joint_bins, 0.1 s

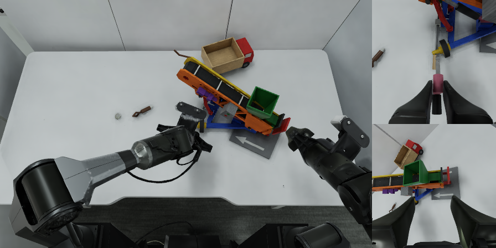R joints 22 44 -38 -13 46 62, 222 -260 255, 69 10 -71, -40 -77 -50, 55. L joints -55 103 -67 27 41 -50, 281 7 119, 41 -10 -91, -38 -92 -7, 16. Camera 2 -3 847, 40 2 -92, 1 -100 -2

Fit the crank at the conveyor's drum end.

137 138 125 120 126 140 137 130 123 130 136 127 129 0
